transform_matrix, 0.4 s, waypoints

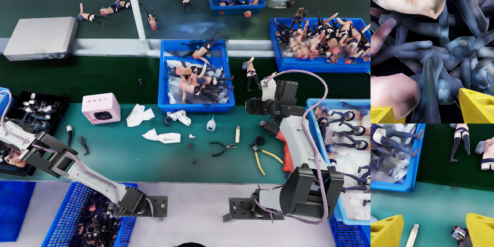R 386 -239 177, 68 13 -72, 18 -98 -1, 67. L 260 759 59, 28 36 -89, 90 -42 12, 52. Camera -96 46 890, 47 2 -88, 2 -100 -1
right matrix: 0.713 0.177 0.678 0.386 0.122 -0.984 0.128 -0.239 0.690 -0.009 -0.724 0.177; gripper: 0.067
left matrix: 0.333 0.900 0.282 0.260 0.834 -0.421 0.357 0.759 0.440 0.116 -0.890 0.059; gripper: 0.052

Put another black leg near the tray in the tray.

right matrix: 0.713 0.177 0.678 0.386 0.123 -0.984 0.128 -0.239 0.690 -0.007 -0.724 0.177
left matrix: 0.520 0.708 0.477 0.243 0.587 -0.702 0.402 0.641 0.620 0.071 -0.781 0.099
